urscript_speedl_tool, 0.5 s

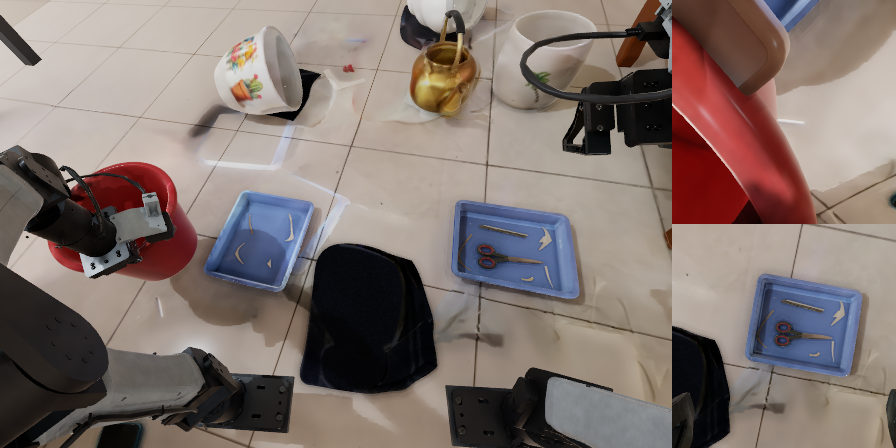R 296 275 262, 4 89 46, 100 -2 -6, 98. L -407 471 238, -8 99 14, 49 17 -86, 5. Camera 712, -8 85 52, 100 9 0

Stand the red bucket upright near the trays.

speedl(in_tool([0.000, 0.000, 0.000, 0.00, 0.00, 0.00]), a=5) # right
rq_move(0) # right
speedl(in_tool([0.110, 0.046, -0.045, 0.00, 0.05, 0.34]), a=5) # left
rq_move(255) # left
